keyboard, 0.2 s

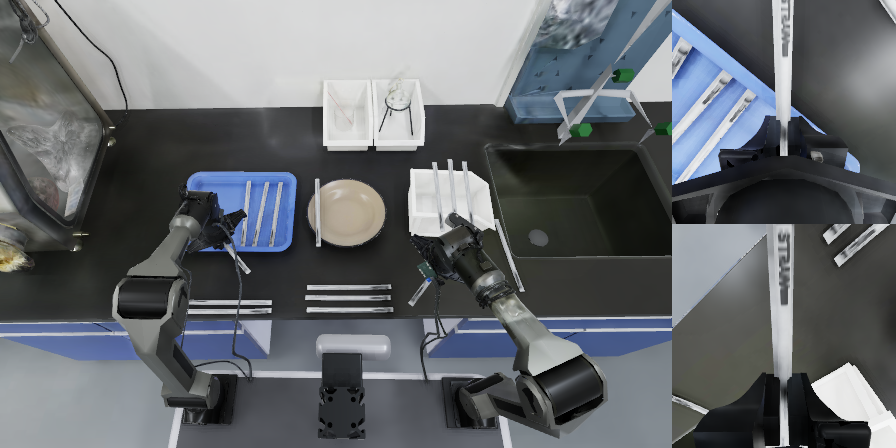R 224 814 346, 11 97 23, -76 -7 64, 4. L -306 891 451, -6 99 10, -75 2 -66, 5. Camera 970, -1 87 49, 100 1 0

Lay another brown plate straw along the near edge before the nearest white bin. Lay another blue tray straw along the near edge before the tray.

R> d19 f8 s15 e5 x4 L> d2 s14 q5 x5
